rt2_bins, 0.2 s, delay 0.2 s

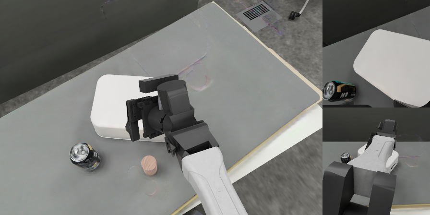R 328 -145 172, 78 -6 -63, -39 -83 -40, 73. Camera 149 -1 759, 25 -34 -91, -81 -58 -1

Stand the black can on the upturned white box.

0 135 147 125 117 133 142 0
